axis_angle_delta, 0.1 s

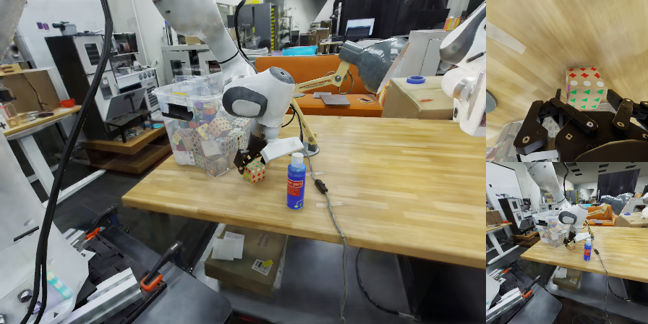R 576 -82 36, 10 36 -93, -93 36 4, 87. Camera -12 -475 457, 71 51 -49, 56 -83 -6

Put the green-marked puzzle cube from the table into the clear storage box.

position: 0.2 0.0 0.0; rotation: 0.33 -0.94 0.03 0.6; gripper: 4.8
